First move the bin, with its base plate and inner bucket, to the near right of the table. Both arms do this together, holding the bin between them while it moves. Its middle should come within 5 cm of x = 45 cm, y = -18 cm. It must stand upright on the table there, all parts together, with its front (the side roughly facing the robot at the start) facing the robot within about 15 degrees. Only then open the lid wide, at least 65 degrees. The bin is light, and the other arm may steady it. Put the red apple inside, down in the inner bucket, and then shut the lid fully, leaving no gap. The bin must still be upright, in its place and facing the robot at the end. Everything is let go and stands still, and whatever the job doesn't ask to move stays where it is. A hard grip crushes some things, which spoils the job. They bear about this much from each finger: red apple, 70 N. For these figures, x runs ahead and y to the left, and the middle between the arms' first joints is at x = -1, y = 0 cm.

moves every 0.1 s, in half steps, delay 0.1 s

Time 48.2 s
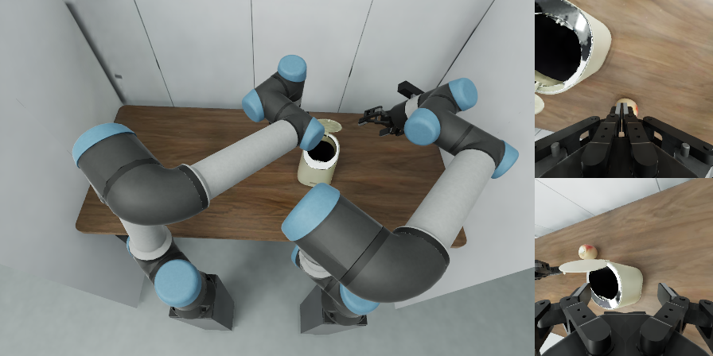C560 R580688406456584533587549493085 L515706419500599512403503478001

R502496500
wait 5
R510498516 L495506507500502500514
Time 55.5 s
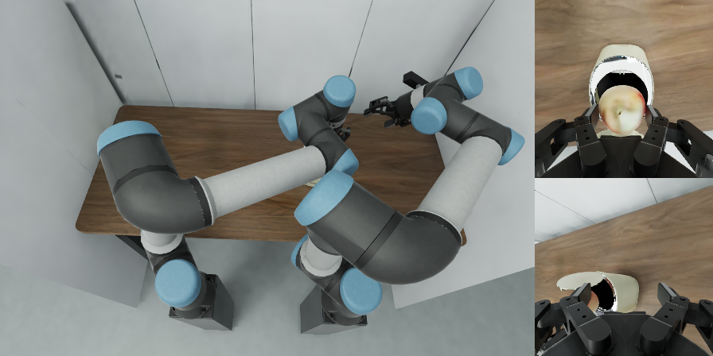C560 R585687413456584533587549493085 L545700402506597523403501523059

L508588517
L509602521
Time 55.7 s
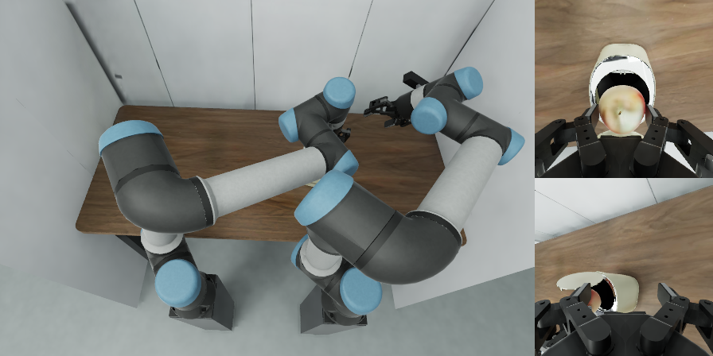C560 R585687413456584533587549493085 L546702403506597523403501523059

L507606523
L504596520
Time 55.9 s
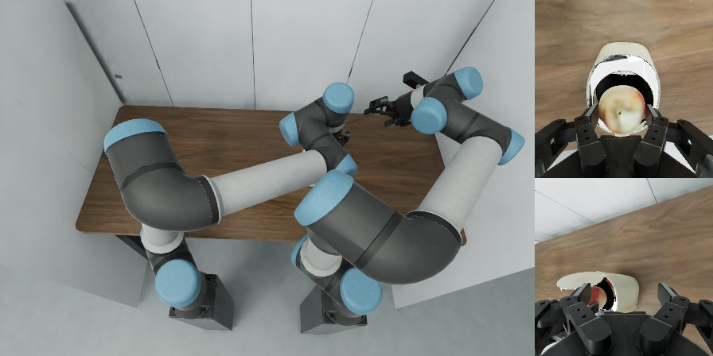C560 R585687413456584533587549493085 L547708404506597524403501522059

L502582518
L499560513
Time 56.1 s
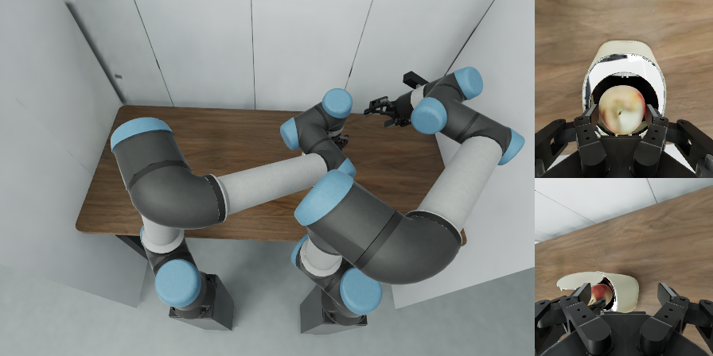C560 R585687413456584533587549493085 L547715405506597524403501522059

L498544509
L497530505498502500514
